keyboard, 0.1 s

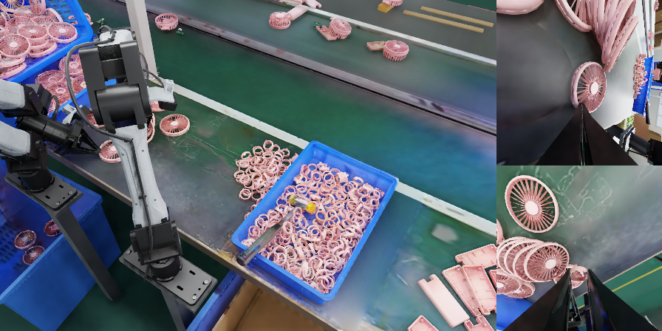R -277 680 738, 2 100 -2, 31 -2 -95, 25. L -420 754 722, 69 71 13, 72 -67 -18, 0. Camera 775, 0 75 66, 100 0 0

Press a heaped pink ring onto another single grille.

R> a13 w1 e2 j1 x11 L> f1
